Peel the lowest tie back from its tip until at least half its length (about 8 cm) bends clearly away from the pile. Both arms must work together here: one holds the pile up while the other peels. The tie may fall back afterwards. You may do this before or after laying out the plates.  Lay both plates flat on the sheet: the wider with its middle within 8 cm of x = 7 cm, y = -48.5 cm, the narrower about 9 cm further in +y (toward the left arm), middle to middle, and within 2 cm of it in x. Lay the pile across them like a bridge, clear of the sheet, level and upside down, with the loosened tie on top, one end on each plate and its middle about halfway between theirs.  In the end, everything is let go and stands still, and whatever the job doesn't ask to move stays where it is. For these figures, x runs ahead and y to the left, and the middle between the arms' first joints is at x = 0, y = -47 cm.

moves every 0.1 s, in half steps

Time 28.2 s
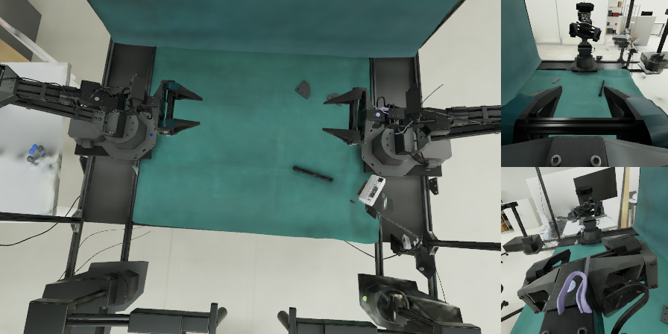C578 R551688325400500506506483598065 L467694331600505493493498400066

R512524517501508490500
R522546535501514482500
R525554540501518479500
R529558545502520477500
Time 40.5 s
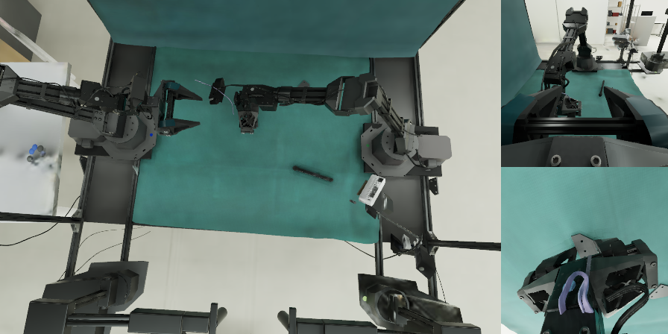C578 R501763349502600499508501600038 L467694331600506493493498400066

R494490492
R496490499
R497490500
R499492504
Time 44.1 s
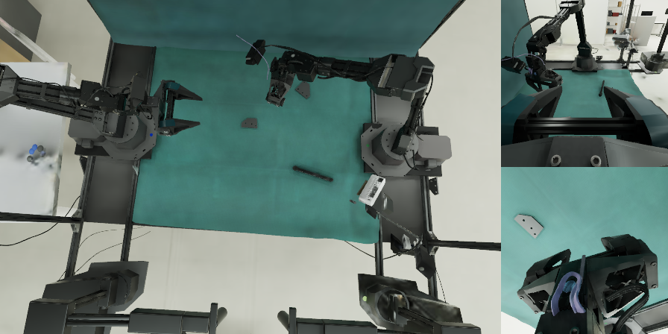C578 R528748369499600500539500592065 L467694331600506493493498400066

R574522538498524496500
R554518530498518496500
R556524531496520496500
R560530530496520496500
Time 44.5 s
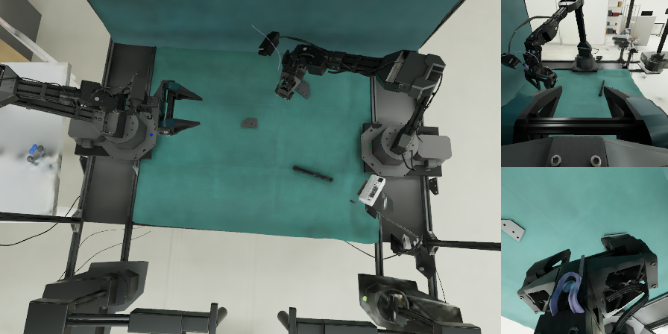C578 R538750375499600500549500587065 L467694331600506493493498400066

R566534533496522496500
R556528529498520496500
R546534519497516494500
R536538512497514494500
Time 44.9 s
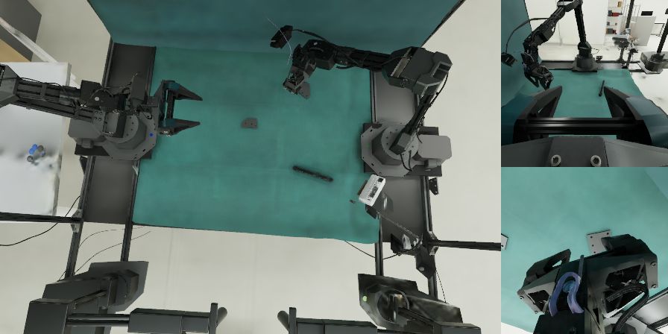C578 R546752381499600500558500581065 L467694331600506493493498400066

R533538509496514496500
R533538509496512496500
R531538505496510496500
R526536502496508493500
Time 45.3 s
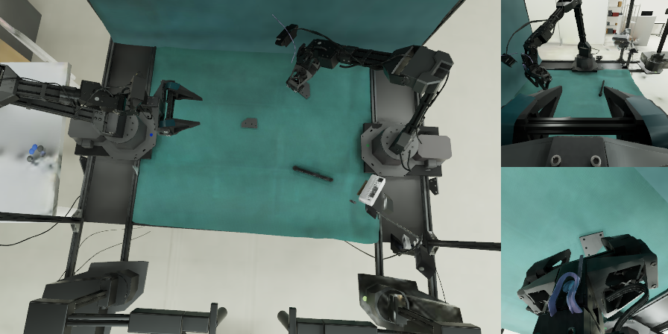C578 R549755383498600501562500578065 L467694331600506493493498400066

R523534500496508493500
R523536500494508494500
R525538499494508494500
R525536499496508493500
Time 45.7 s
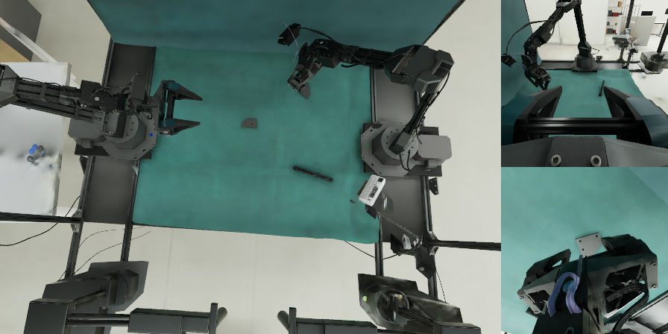C578 R551756385497600502565500576065 L467694331600506493493498400066

R521534495494506492500
R517532491493504493500
R517530491493502493500
R515530493493502493500
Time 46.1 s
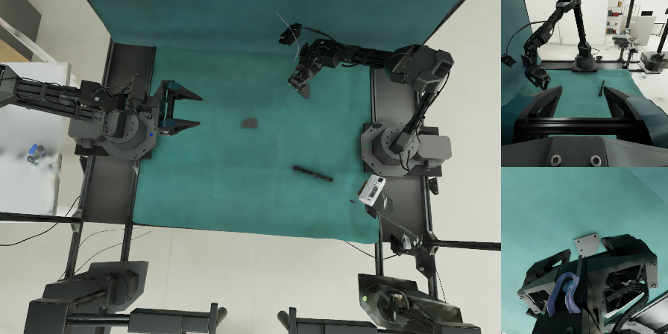C578 R551756385497600502566501575065 L467694331600506493493498400066

R515530493494502492500
R514530491494502492500
R511522491496500493500
R508512494
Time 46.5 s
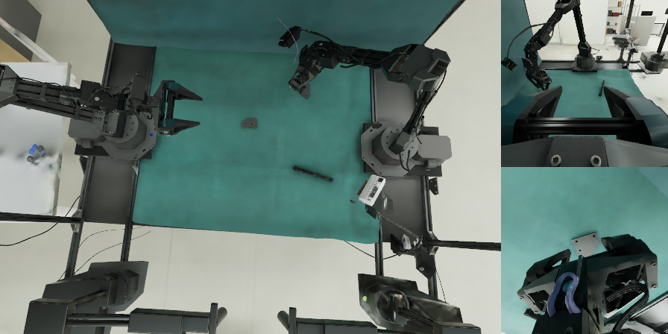C578 R553759384500600499566500575065 L467694331600506493493498400066

R504506496
hold
hold
hold
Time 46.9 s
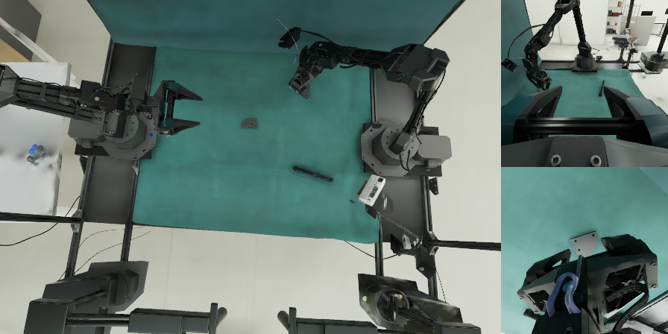C578 R553760384501600499566500575065 L467694331600506493493498400066

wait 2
R500506500501502501500
R500512500
R503516500
R503512500
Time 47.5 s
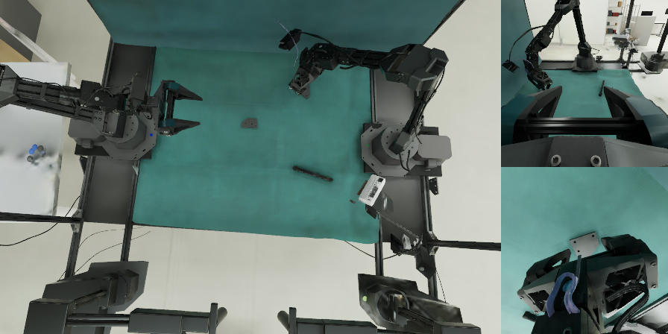C578 R553762384501600499567500574065 L467694331600506493493498400066

R500512500
R500512500
R499512501
R499510501
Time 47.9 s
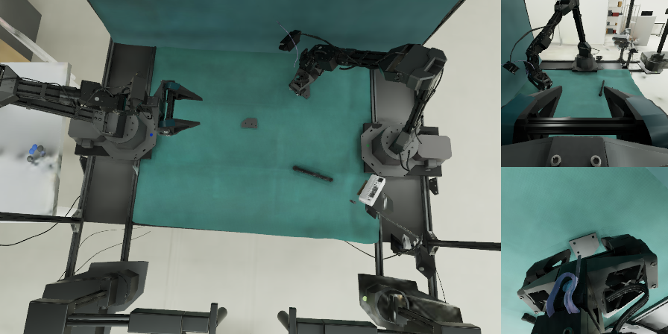C578 R553763384501600499567500574065 L467694331600506493493498400066

R500510500
R499510501
R500510500
R500510500
R500510500
R500510500
R500510500
R500510500
R500510500
R500510500
R500510500
R500510500
R500510500
R500506500
R500504500
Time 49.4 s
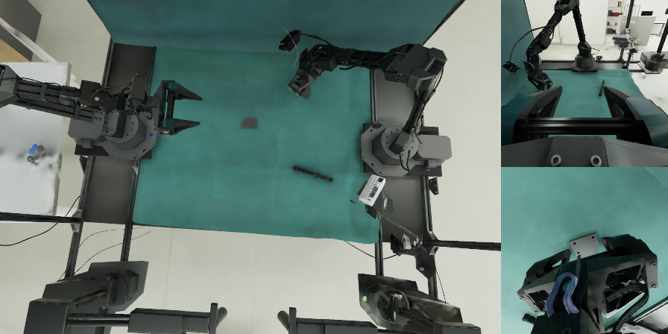C578 R553763384500600500567500574065 L467694331600506493493498400066

R500506500499500499472
R500506500499500499472
R500504500497500500482
R499504499499500501484
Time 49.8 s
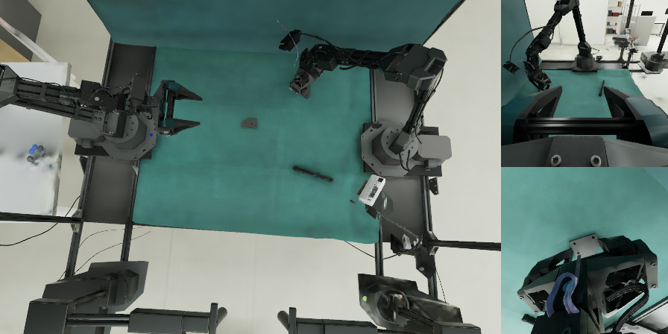C578 R554763384501600500568500574053 L467694331600506493493498400066

R499504499499500501484
R499504499499500499484
R496490496
R493476490
R475462474499488501490
R451450459502476504490
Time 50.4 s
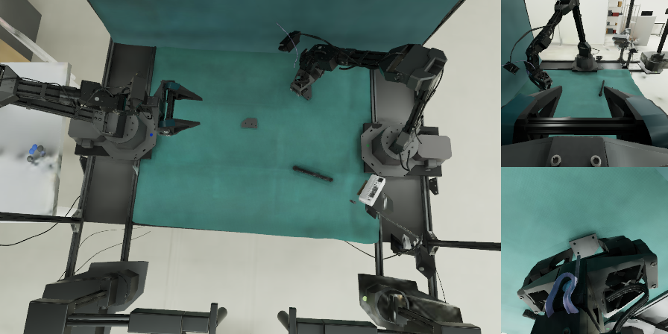C578 R554762381504600497566500575053 L467694331600506493493498400066

R441446452503470506490
R432452446504466507490
R434460445504468507490
R435464446504468507490
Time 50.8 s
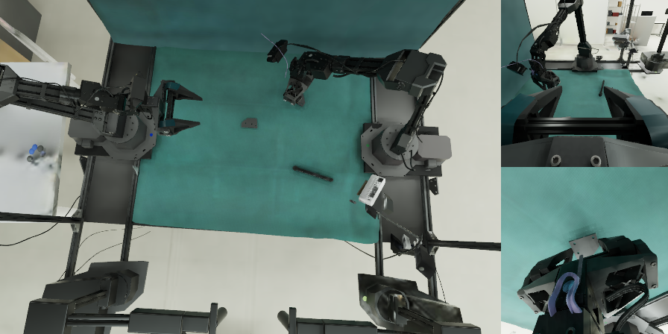C578 R546758373504600497554501584053 L467694331600506493493498400066

R434470445504468507490
R432474443503468506490
R435478446503468506490
R437490442502468504490
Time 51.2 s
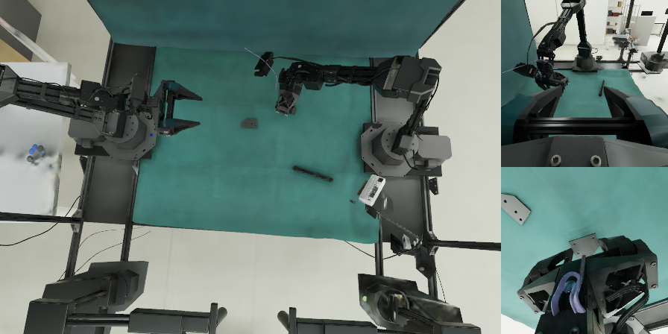C578 R536755363502600498538501592053 L467694331600506493493498400066

R437496442502468504490
R438500443502468504490
R457496461502478504490
R464502471502482504490
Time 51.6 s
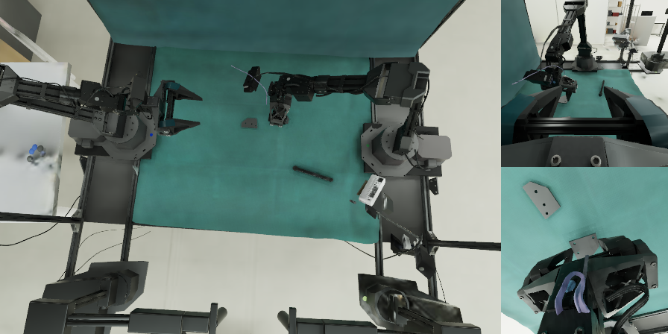C578 R528757353503600498522501598053 L467694331600506493493498400066

R468506478502484504490
R466510478502482504490
R467508477502482504490
R470504479502486504490
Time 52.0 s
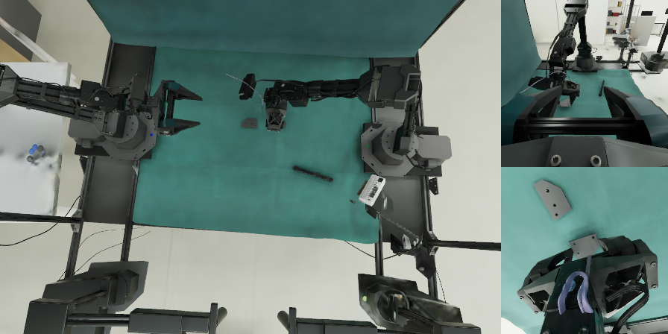C578 R525760350503600498514501599053 L467694331600506493493498400066

R473498485502488504490
R477498486502488504490
R477496486502490507490
R480494489502492507490
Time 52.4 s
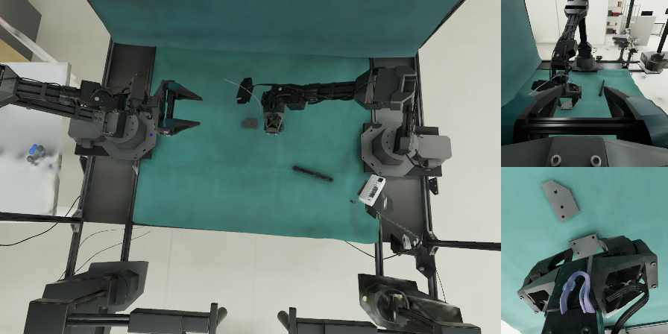C578 R523762348503600499510501600053 L467694331600506493493498400066

R483496492502494504490
R487502493500494503490
R486498495502496504490
R484492496502496504490
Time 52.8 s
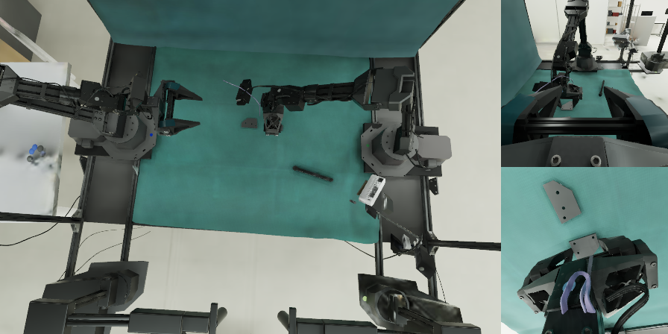C578 R523763348503600499509501600053 L467694331600506493493498400066

R487492496
R487492496
R487492496
R487492496
R490492496
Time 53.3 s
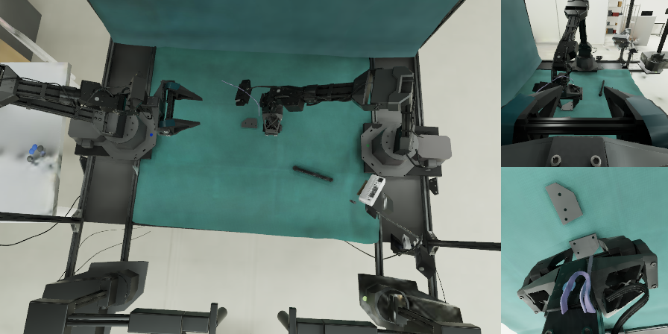C578 R522763347502600499508501600053 L467694331600506493493498400066

R494494497
R496494499
R497496503
R499496501
R499496501
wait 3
R500498500500500503514
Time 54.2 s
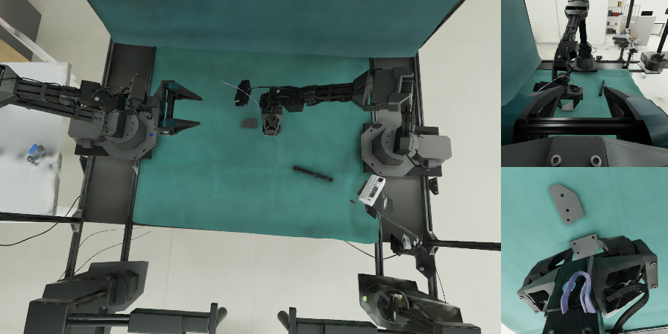C578 R521763347502600499507501600053 L467694331600506493493498400066

R500498500501500501513
R501498499500500500511
R503498500
hold
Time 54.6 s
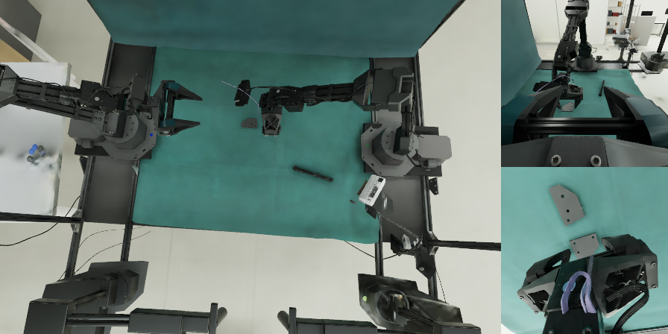C578 R521763347501600499507501600065 L467694331600506493493498400066

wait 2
R504482496
R507466493
R522442466500506500476
R538432437500512500476
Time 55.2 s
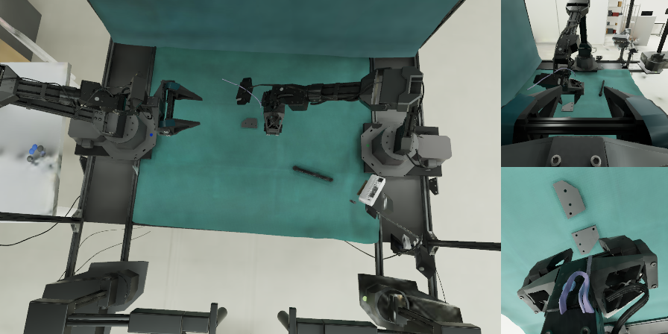C578 R522757346501600499509501600056 L467694331600506493493498400066

R545446421500512500485
R546468420499510499500
R547484428500512497500
R547494431500512497500
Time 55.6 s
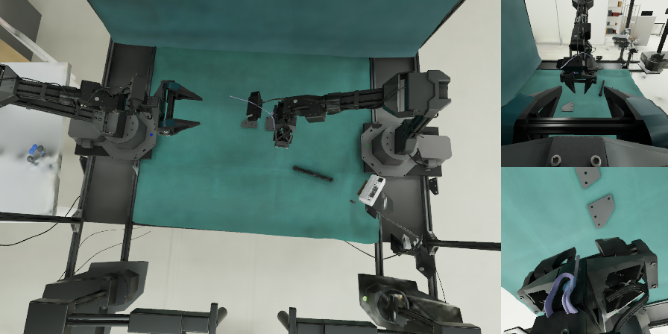C578 R530748333500600500516500599041 L467694331600506493493498400066

R545500430500510497500
R545504430499510499500
R547512428499512499500
R547518431500512497500
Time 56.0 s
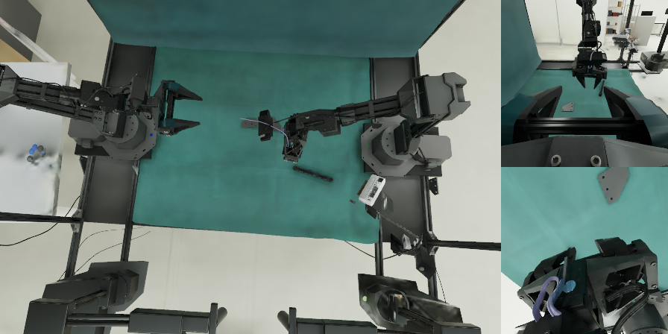C578 R538747319500600500524500597041 L467694331600506493493498400066

R542520435500510497500
R533520454500506497500
R525526466500506497500
R521532476500508497500
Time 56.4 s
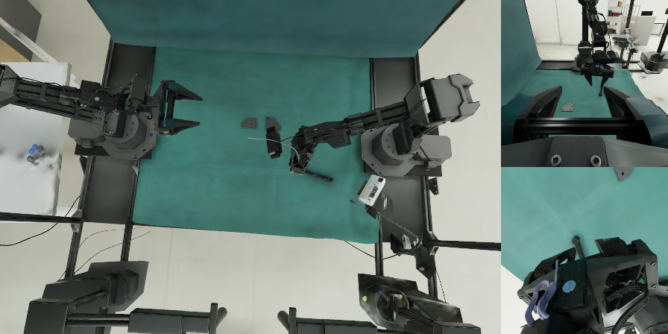C578 R543749311500600500528501596041 L467694331600506493493498400066

R519532477500506497500
R517530480
R514528483501504496500
R514526486501506496500
